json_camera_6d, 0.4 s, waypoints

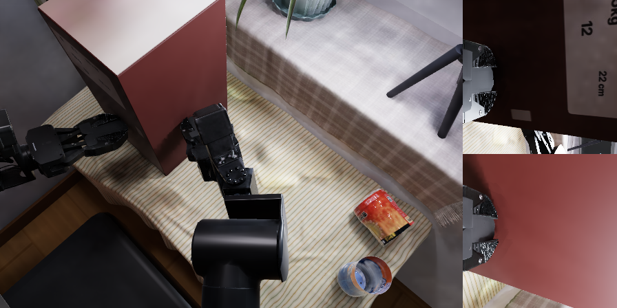R -74 -70 705, -37 -55 75, 91 -39 16, 0. L -227 -53 688, 84 -35 41, 51 78 -36, 0. Camera 768, 0 -41 -91
{"right": {"position": [-0.074, -0.070, 0.705], "rotation": [-0.205, -0.736, -0.645, 0.905, -0.393, 0.161], "gripper": 0.000}, "left": {"position": [-0.227, -0.053, 0.688], "rotation": [0.198, -0.514, -0.834, 0.505, 0.783, -0.363], "gripper": 0.000}}

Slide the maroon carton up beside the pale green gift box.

{"right": {"position": [-0.084, -0.075, 0.706], "rotation": [-0.202, -0.733, -0.649, 0.900, -0.400, 0.172], "gripper": 0.000}, "left": {"position": [-0.227, -0.062, 0.689], "rotation": [0.202, -0.512, -0.835, 0.519, 0.779, -0.352], "gripper": 0.000}}
